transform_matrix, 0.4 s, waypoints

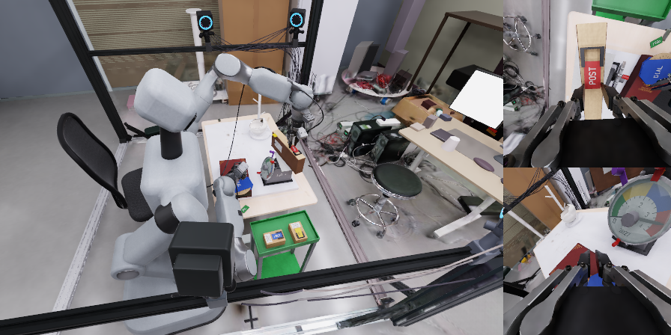R 312 263 134, 48 74 -47, 60 -67 -44, 13. L 570 231 277, 1 9 -100, -97 -24 -3, 29. Camera 126 -650 1070, 17 68 -71, 97 -23 1
right matrix: 0.636 0.601 0.484 0.312 0.067 -0.668 0.741 0.263 0.769 -0.439 -0.465 0.134; gripper: 0.013
left matrix: 0.241 -0.971 0.008 0.570 -0.967 -0.239 0.090 0.231 -0.085 -0.030 -0.996 0.277; gripper: 0.029

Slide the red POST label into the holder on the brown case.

right matrix: 0.637 0.600 0.484 0.312 0.067 -0.668 0.741 0.263 0.768 -0.440 -0.465 0.134; gripper: 0.014
left matrix: 0.251 -0.968 0.007 0.574 -0.968 -0.251 0.029 0.212 -0.027 -0.014 -1.000 0.272; gripper: 0.027
